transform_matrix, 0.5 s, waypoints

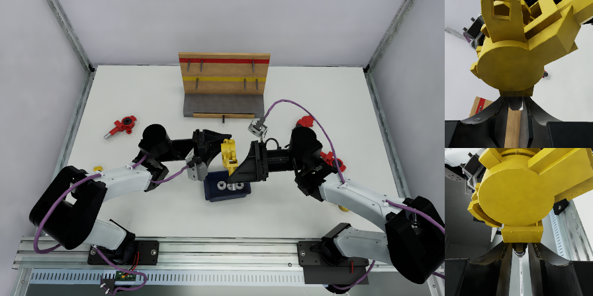R 142 -6 233, -6 100 -5, 36 -3 -93, 17. L 257 4 226, 5 -100 6, -51 -8 -85, 17. Camera -174 16 938, 50 0 -87, 1 -100 0
right matrix: 0.929 0.365 -0.057 0.142 0.073 -0.030 0.997 -0.006 0.362 -0.931 -0.055 0.233; gripper: 0.017
left matrix: -0.857 -0.513 0.051 0.257 -0.012 -0.078 -0.997 0.004 0.515 -0.855 0.061 0.226; gripper: 0.017

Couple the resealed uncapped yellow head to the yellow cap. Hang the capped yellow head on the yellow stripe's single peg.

right matrix: 0.975 0.221 -0.037 0.139 0.049 -0.050 0.998 -0.006 0.218 -0.974 -0.060 0.245; gripper: 0.000
left matrix: -0.929 -0.368 0.040 0.260 -0.012 -0.078 -0.997 0.004 0.370 -0.927 0.069 0.238; gripper: 0.000
